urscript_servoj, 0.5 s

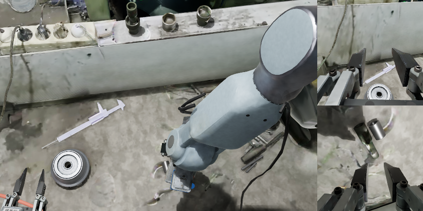R joints 21 91 -122 88 13 -25 -19, 387 -27 91, 24 4 -97, 35 93 13, 23. L joints 89 -16 17 -107 -39 -46 -31, 348 299 287, 94 -26 -22, -27 -96 1, 36. Camera 111 70 1201, 35 -7 -93, -19 -98 0
servoj([0.3751, 1.5902, -2.1365, 1.5393, 0.2295, -0.4327, -0.3282]) # right
rq_move(197) # right
servoj([1.5511, -0.2715, 0.2888, -1.8618, -0.6838, -0.7945, -0.5436]) # left
rq_move(164) # left

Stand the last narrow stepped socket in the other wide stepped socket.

servoj([0.3159, 1.5767, -2.0944, 1.4423, -0.0419, -0.2538, -0.4809]) # right
rq_move(200) # right
servoj([1.6266, -0.2972, 0.1880, -1.8616, -0.6818, -0.7750, -0.5104]) # left
rq_move(162) # left
